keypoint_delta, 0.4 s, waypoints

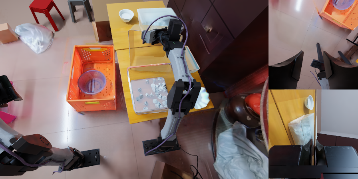R 168 555 651, -49 36 80, 0 -91 41, 6. L -475 565 195, -21 91 36, 86 -1 51, 54. Camera 844, 7 90 42, 100 -8 0

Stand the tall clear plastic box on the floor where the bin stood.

R500488497499488504499498498 L500500500504500502496500498
